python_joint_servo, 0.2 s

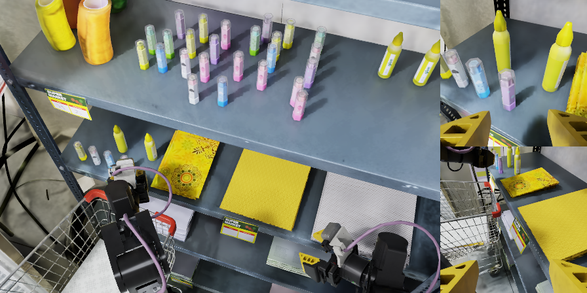R joints 1 38 28 -28 -56 -33, 191 -82 191, 41 84 -35, 90 -44 0, 55. L joints 36 87 20 47 13 4, 326 418 98, 87 36 -33, 39 -92 1, 44. Camera -223 32 1124, 56 13 -82, 23 -97 0
right.servo_j([0.025, 0.669, 0.487, -0.489, -0.978, -0.580])
right.gripper.move(0.055)
left.servo_j([0.634, 1.513, 0.347, 0.823, 0.228, 0.064])
left.gripper.move(0.044)

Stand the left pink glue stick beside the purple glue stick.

right.gripper.move(0.056)
left.servo_j([0.592, 1.219, 0.292, 0.544, 0.274, 0.099])
left.gripper.move(0.045)
